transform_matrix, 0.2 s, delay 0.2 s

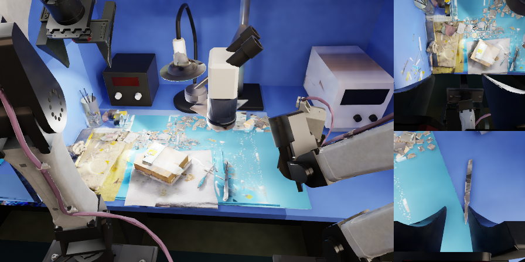R 274 -201 39, 81 -34 -47, -35 -93 5, 38. L 274 276 308, 50 0 -87, 2 -100 1, 87. Camera -241 -1 548, 77 8 -63, 8 -100 -3
right matrix: 0.461 -0.354 0.814 0.274 -0.126 -0.934 -0.335 -0.201 0.878 0.052 -0.475 0.039; gripper: 0.038
left matrix: 0.868 0.022 0.496 0.274 0.024 -1.000 0.003 0.276 0.496 0.009 -0.868 0.308; gripper: 0.087

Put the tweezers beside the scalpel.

right matrix: 0.455 -0.258 0.852 0.253 -0.115 -0.966 -0.231 -0.138 0.883 0.007 -0.469 0.051
left matrix: 0.868 0.022 0.497 0.274 0.023 -1.000 0.003 0.276 0.496 0.009 -0.868 0.309
